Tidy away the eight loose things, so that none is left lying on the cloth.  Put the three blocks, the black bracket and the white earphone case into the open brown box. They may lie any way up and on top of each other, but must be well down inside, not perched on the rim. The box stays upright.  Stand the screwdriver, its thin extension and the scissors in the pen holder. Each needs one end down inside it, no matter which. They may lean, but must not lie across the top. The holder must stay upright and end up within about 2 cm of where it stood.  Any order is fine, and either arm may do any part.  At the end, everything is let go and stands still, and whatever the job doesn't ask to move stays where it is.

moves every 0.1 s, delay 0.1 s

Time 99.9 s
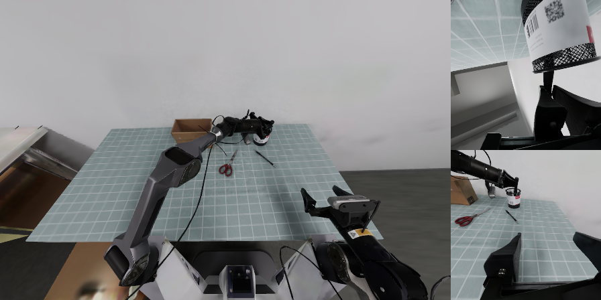C552 R580607296498538593600492506100 L554605375589530535471476593018

L500502499500501500518
L500501499500501500518
L500501499500501500513
hold
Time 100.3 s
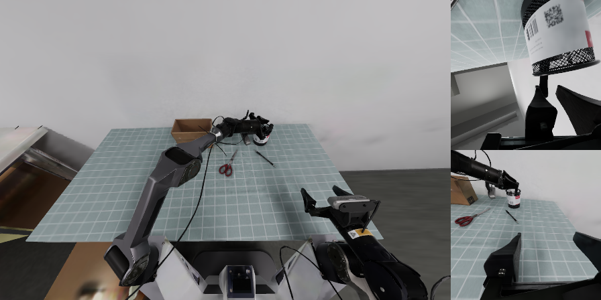C552 R580607296498538593600492506100 L554605375589530535471476593034

hold
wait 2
L494496498
L490491496
L482482491
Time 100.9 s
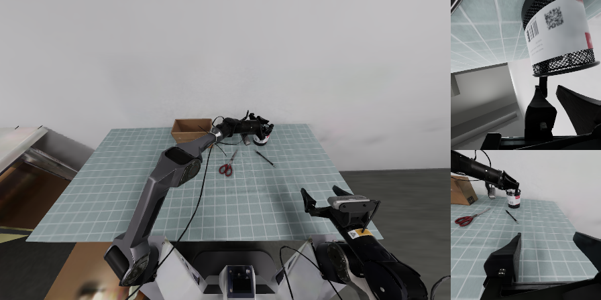C552 R580607296498538593600492506100 L553606375588531535471476593034

L475471489
L471465486
L471463484
L480473487
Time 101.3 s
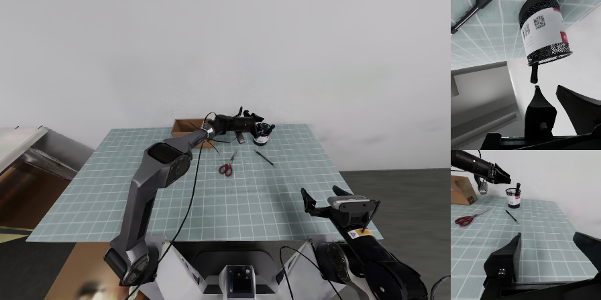C552 R580607296498538593600492506100 L544599372588531536470476592034

L478478485501503501500
L473482482502504504500
L471482479503505506500
L468486477506507509500
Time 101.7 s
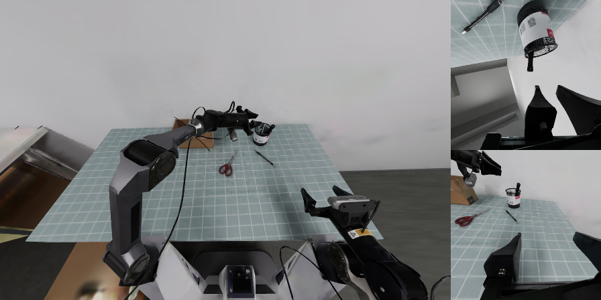C552 R580607296498538593600492506100 L536592369587533536471474592034

L464491476507508512500
L465495476507508513500
L465498475508509515508
L464500474509510516508
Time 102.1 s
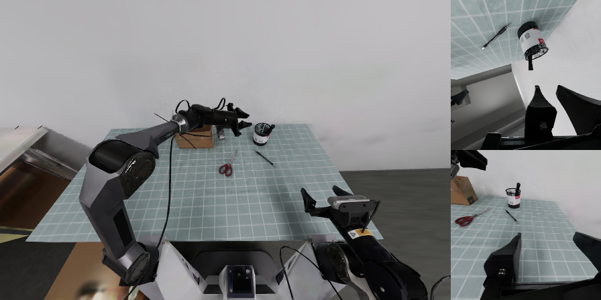C552 R580607296498538593600492506100 L522588362584542533482463591038

L470501478507509513500
R499500502498499500500 L469503478507509514500
R497499503497498499500 L466504476508509516500
R497498503497498499500 L472504479507508514500
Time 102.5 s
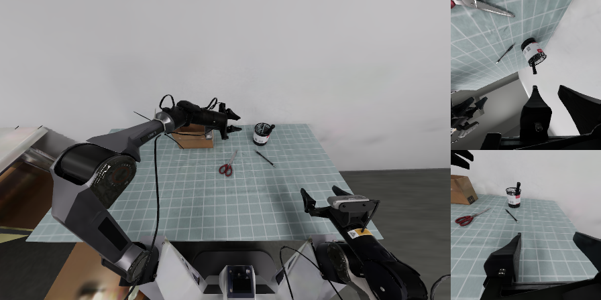C552 R579608296497539592600493506100 L513589357580551531494455589042

R496495507496497498500 L470504478507508515507
R493495510493495497500 L467505477508509516507
R493495509495495498500 L472505480506508513500
R491496513493494497490 L470505480507508514500
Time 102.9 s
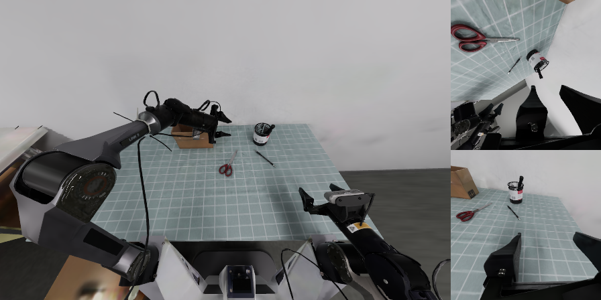C552 R578608298495546589599491510100 L503590351573561530509448585048

R489498517490493497490 L467506478507509516500
R490497516492494497494 L472505481506508514500
R489498519491492496488 L470506480506508515508
R486501523488491495489 L466507478507509517508
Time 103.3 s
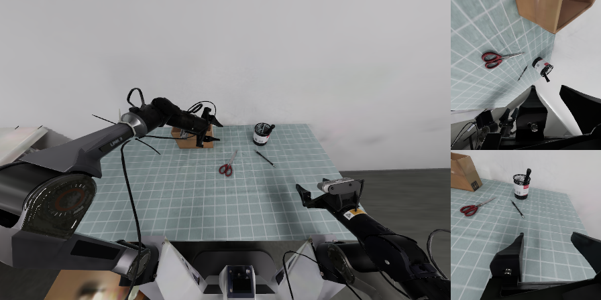C552 R575608302491556582598490518088 L493591346566569530523443579050

R488501520490492496494 L472506481506508514500
R487503523490492497488 L470505480506508515500
R485506526488490496488 L466506479507508516500
R487504522490492497494 L472505482505507514500
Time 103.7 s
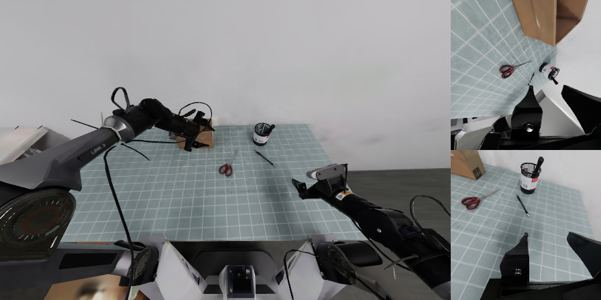C552 R571610309487567573595488529073 L483592341557576531538442572056

R486506523489491497488 L470506481506508515507
R484511525486490497488 L466506479507509517507
R487510520488491497493 L471505482505507514500
R486511522488490497490 L469505482506507515500
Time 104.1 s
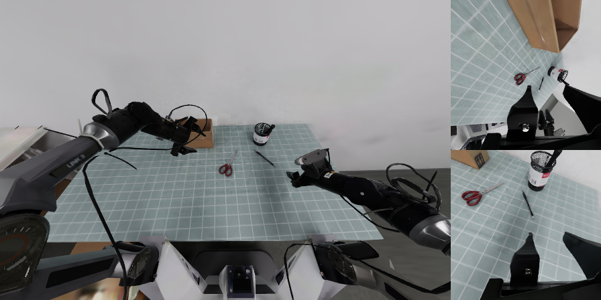C552 R567612317483577561591489539059 L473593335546582533553444564062

R485514525486489497491 L466506480506508517500
R487511520489491497495 L472505483505507514500
R487512521488490498500 L470505483506507515507
R487514522487489497500 L466505480507508517507
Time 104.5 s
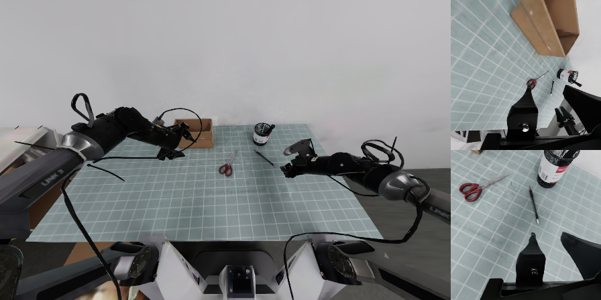C552 R563616325480585548587492549050 L463594330536586536565449556064

R489511518489491498500 L472504484505507514500
R490511516490491498500 L469503485506507516500
R491512516490491498500 L465503483508508517500
R493509512492492498500 L472503486506506514500
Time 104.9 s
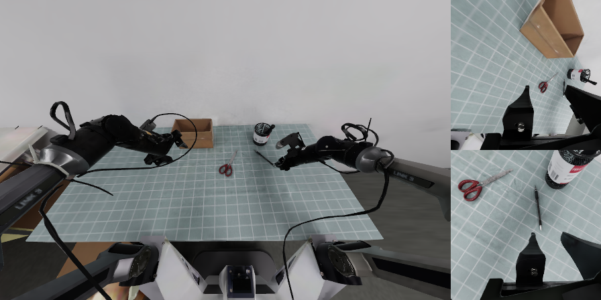C552 R559620333478591535581498558050 L452595324523589540578458547069

R494509510493493498500 L470503486507507516500
R494509509493493498500 L466503485508507518500
R495507506494494498500 L473502489507506514500
R497504502496496498500 L471502488507506516500
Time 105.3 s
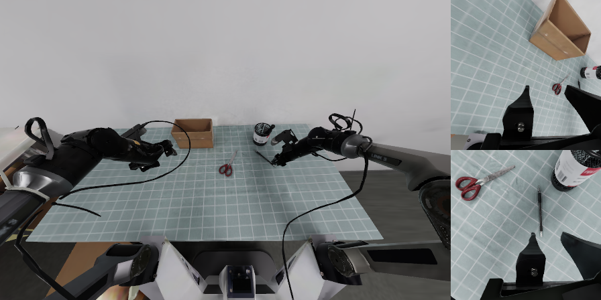C552 R557623337477593528578500562050 L444596319513589544586468539069

R499502499498497499500 L468501486508507517500
R499501498 L474501488507506514500
R499501498 L475501489506506514500
R499501498 L477500490506505514500
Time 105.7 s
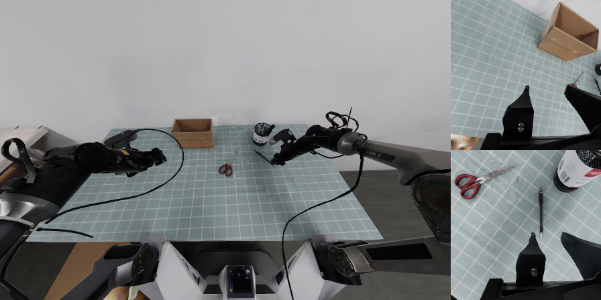C552 R557623337477594527577500564050 L435597315503587550593479531069

R499501498 L477500490506505514500
R499501498 L479500491506505513500
R499501498 L483500492505504511500
L486500494504503510500
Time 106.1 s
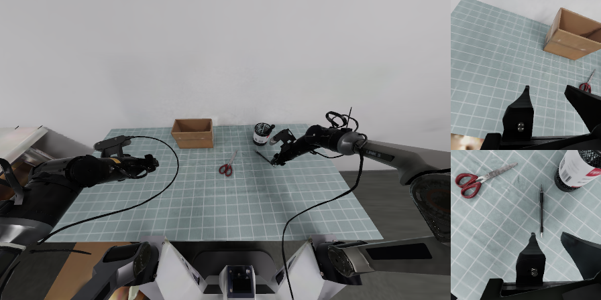C552 R557623337477594526576501564050 L428597311494583555596490525069

L488500495503503508500
L491500497503502506500
L492500497503502506500
L493500497503502506500
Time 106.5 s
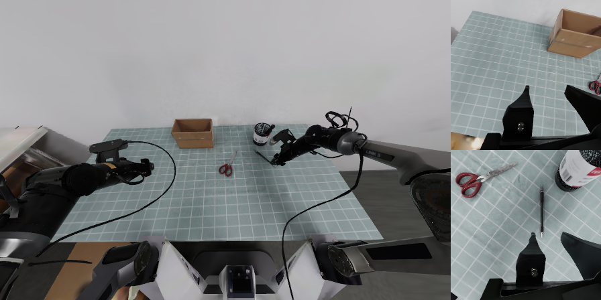C552 R557623337477594526576501565050 L425597310489581558598497522069

L491500496503502506500
L491500496502502506500
L495499498502501504500
L498499500
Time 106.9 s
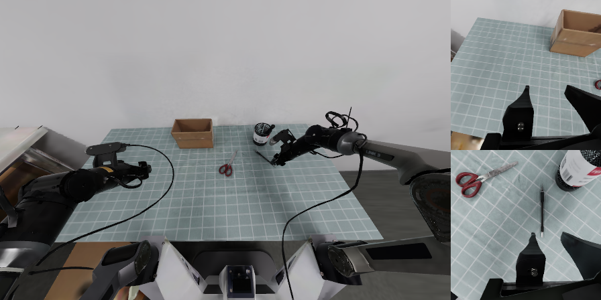C552 R557623337477594525576501565050 L423597308486580559598502520069

hold
hold
hold
R498509503500500500484
R497518506500500500484
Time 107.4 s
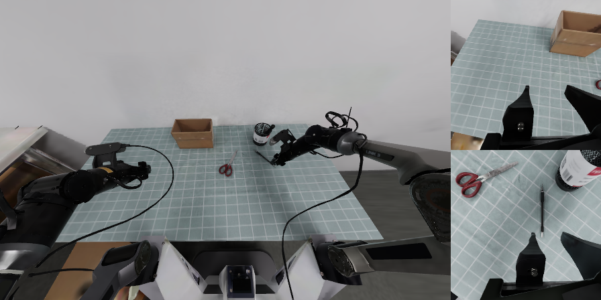C552 R557624337477594525576501565047 L422597308486579560598503520069

R496523509500501500492
R496522509
R496519508
R497513506
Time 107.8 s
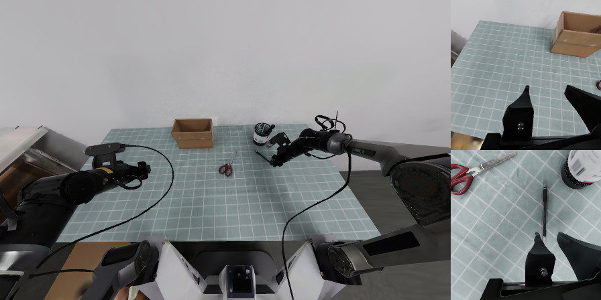C552 R556631339478595524575501566035 L422597308485578560598503520069

R497511504
R498510503
R498510503
R498510502
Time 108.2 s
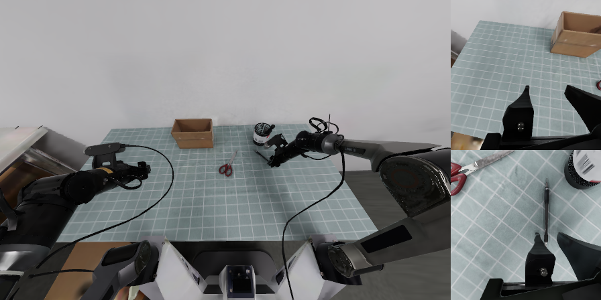C552 R555634340478594524576501566035 L422597308485578560598503520069

R498510502
R498509502
R499508501
R499505501501502500493
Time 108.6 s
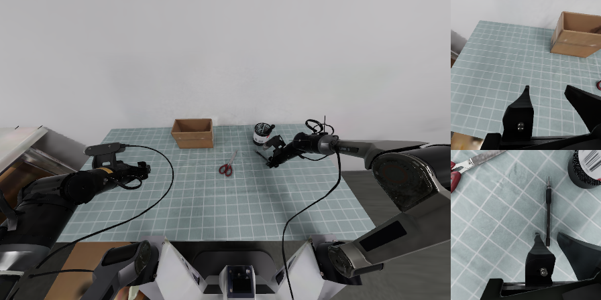C552 R554637341478594524576501566035 L422597308485578560598503520069

R500503500501502500493
R500502499
R501502499
R501502499
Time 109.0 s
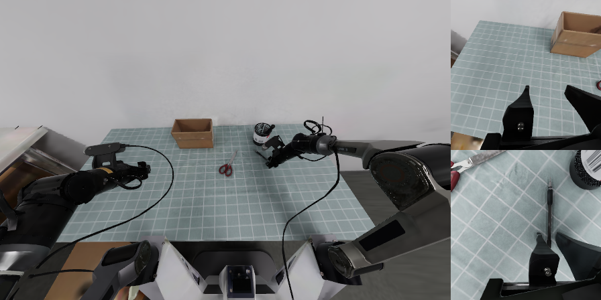C552 R554637341478594525575500566029 L422597308485578560598503520069

R501502499
R501502499500502501490
R502502499500502501490
R501502499500502501495
R501502499
R501502499
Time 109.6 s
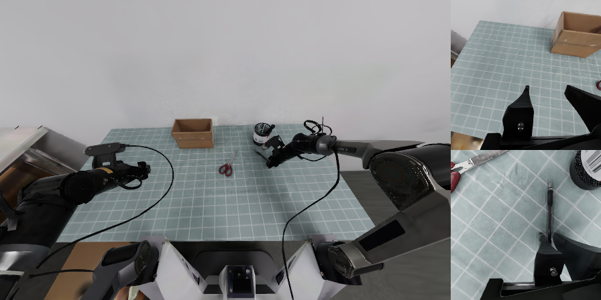C552 R553637341477594525575501566021 L422597308485578560598503520069

R501502499
R501502499500502500479
R501502499500502500479
R501502499500502500492
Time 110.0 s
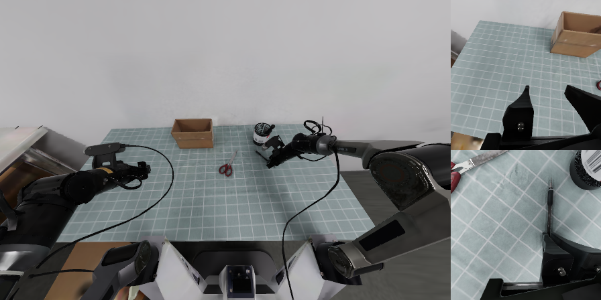C552 R553637341477594525575501566007 L422597308485578560598503520069

R502502499500501500495
R502502499500502500495
R501502499500502500495
R501502498
R502502499
R502502499
R502502499
R502502499
R501502499
R501502499
R501501499
R502502499
R502502499
